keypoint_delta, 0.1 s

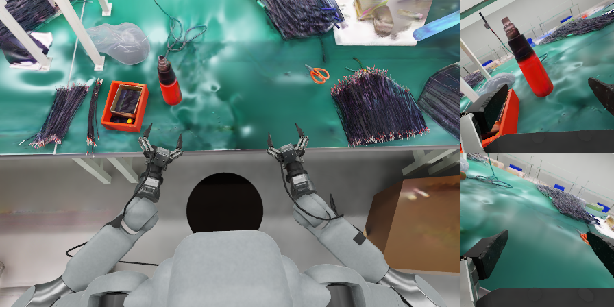R 189 967 471, -16 15 97, 91 -35 21, 94. L -198 948 459, 14 13 98, 91 36 -18, 94. Camera 1086, 1 93 37, 100 -1 0

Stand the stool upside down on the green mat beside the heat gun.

R498535481504509497480482501 L503530485495508498520482502
